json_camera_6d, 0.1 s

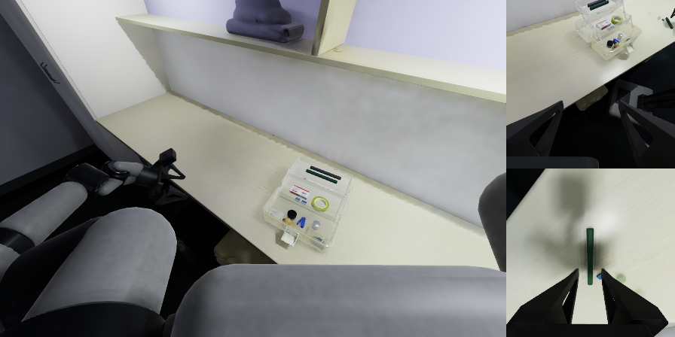R 545 422 476, 0 71 70, -26 -68 69, 36. L -230 59 625, 71 32 62, 32 64 -70, 90. Base. Camera 683, 0 -71 -71
{"right": {"position": [0.545, 0.422, 0.476], "rotation": [-0.965, 0.186, -0.185, -0.263, -0.678, 0.687], "gripper": 0.036}, "left": {"position": [-0.230, 0.059, 0.625], "rotation": [0.626, -0.697, -0.350, 0.322, 0.640, -0.698], "gripper": 0.090}, "base": [0.000, 0.000, 0.000]}

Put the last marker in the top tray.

{"right": {"position": [0.549, 0.431, 0.485], "rotation": [-0.965, 0.189, -0.183, -0.263, -0.681, 0.684], "gripper": 0.031}, "left": {"position": [-0.230, 0.059, 0.625], "rotation": [0.626, -0.698, -0.349, 0.322, 0.638, -0.699], "gripper": 0.090}, "base": [0.000, 0.000, 0.000]}
